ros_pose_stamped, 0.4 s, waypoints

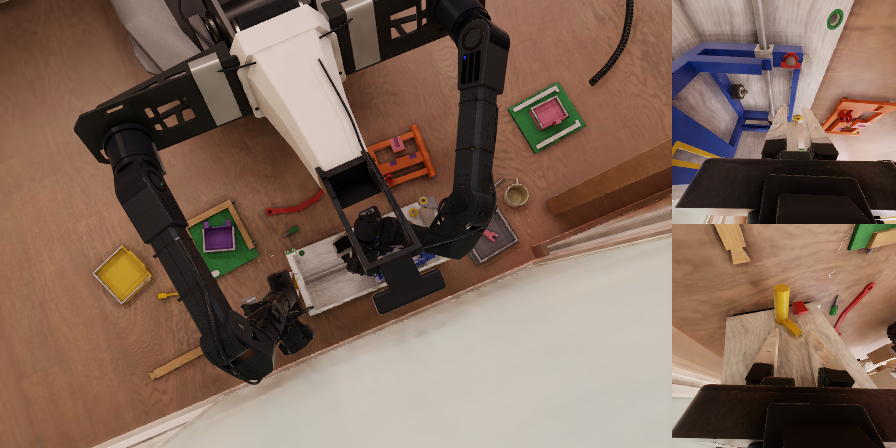R 229 -177 90, -26 32 -91, -96 5 29, 35. L 203 64 87, 2 25 -97, -100 4 -1, 16. Camera 328 -115 1494, -13 6 -99, 42 91 0
right_pose: {position: {x: 0.2285, y: -0.1767, z: 0.0900}, orientation: {x: -0.657, y: 0.724, z: 0.209, w: 0.011}}
right_gripper: {position: 0.0354}
left_pose: {position: {x: 0.2033, y: 0.0645, z: 0.0867}, orientation: {x: -0.689, y: 0.714, z: 0.083, w: 0.093}}
left_gripper: {position: 0.0162}

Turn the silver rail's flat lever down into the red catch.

right_pose: {position: {x: 0.2201, y: -0.1724, z: 0.0873}, orientation: {x: -0.658, y: 0.723, z: 0.210, w: 0.010}}
right_gripper: {position: 0.0367}
left_pose: {position: {x: 0.2039, y: 0.0640, z: 0.0866}, orientation: {x: -0.688, y: 0.715, z: 0.083, w: 0.097}}
left_gripper: {position: 0.0147}
